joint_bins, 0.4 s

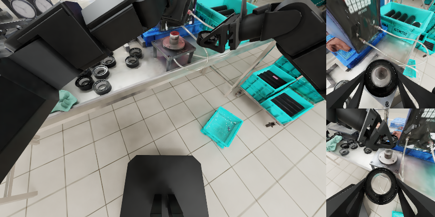R joints -57 48 49 -109 -76 4 51, 589 -123 163, 50 70 -51, 81 -59 -1, 67. L joints 73 -15 -66 92 56 42 -64, 697 -17 177, 71 -35 -61, -44 -90 1, 66. Torso joints 100. Base. Camera 219 27 343, 49 -1 -87, 1 -100 2

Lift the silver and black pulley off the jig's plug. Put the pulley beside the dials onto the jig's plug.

128 128 128 128 128 128 128 141 126 131 127 122 128 126 133 139 128 128 128 128
